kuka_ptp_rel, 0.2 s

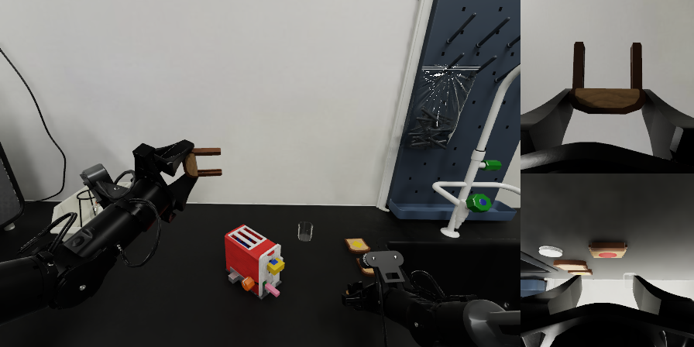R joints 7 102 -41 6 -18 -4, 430 -265 57, 82 6 -58, -7 100 0, 64. L joints -22 84 -53 8 -45 -84, 400 110 380, 84 -40 37, 43 7 -90, 67. Camera -1 -16 531, 92 0 -39, 0 -100 0

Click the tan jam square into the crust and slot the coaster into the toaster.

R: PTP_REL {A1 -0.05, A2 2.37, A3 0.63, A4 -0.86, A5 -3.07, A6 0.84}
R: GRIP(62.3)
L: GRIP(26.3)
